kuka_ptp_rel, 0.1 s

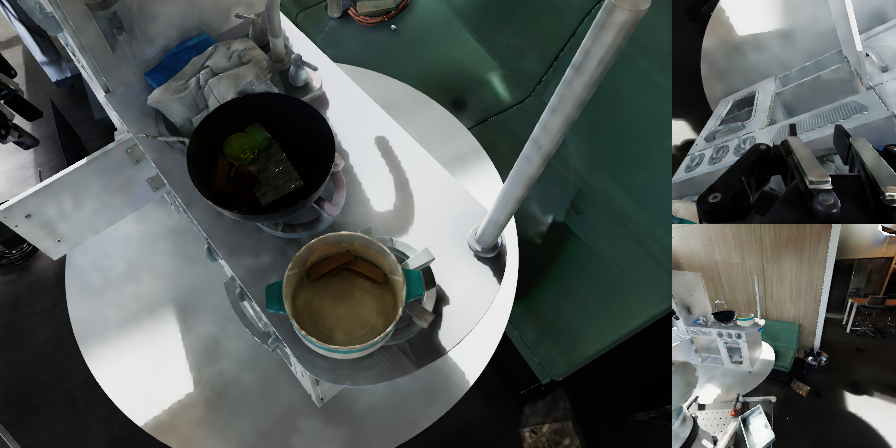R joints 5 15 38 -96 -29 106 90, 537 339 333, 21 -22 -95, 63 77 -4, 40. Camera 487 -178 805, 34 30 -89, 64 -77 -1

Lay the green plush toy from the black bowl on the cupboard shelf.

PTP_REL {A1 -1.20, A2 -0.75, A3 -0.22, A4 0.01, A5 1.21, A6 0.28, A7 -2.99}
GRIP(40.4)
